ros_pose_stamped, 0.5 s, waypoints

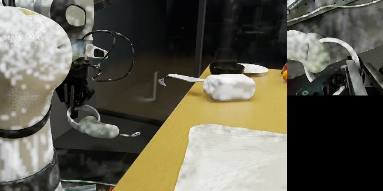R 293 16 48, -16 10 -98, 37 93 4, 10. Camera -327 -229 344, 93 5 -35, 5 -100 0
pose: {position: {x: 0.2928, y: 0.0159, z: 0.0477}, orientation: {x: -0.184, y: -0.978, z: -0.035, w: 0.090}}
gripper: {position: 0.0097}

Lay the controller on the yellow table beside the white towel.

pose: {position: {x: 0.3288, y: -0.1249, z: 0.0862}, orientation: {x: -0.496, y: -0.862, z: -0.069, w: 0.077}}
gripper: {position: 0.0001}
